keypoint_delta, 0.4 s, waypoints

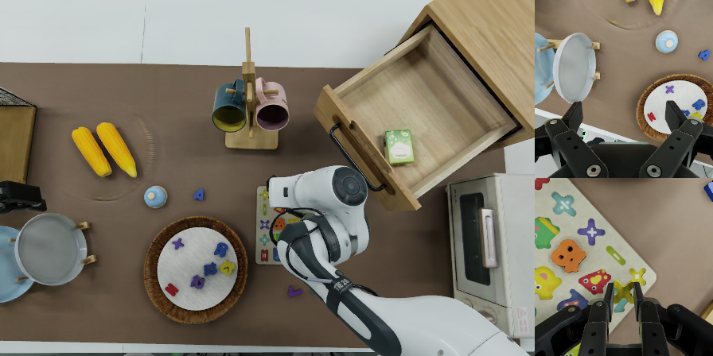R 23 810 61, -35 94 0, -67 -26 70, 25. L -433 504 10, -1 100 -10, 94 4 34, 87. Camera 859, 0 99 15, 100 0 0

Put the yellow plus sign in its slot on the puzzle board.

R498507506476492515509504480 L500500500504500501496500498
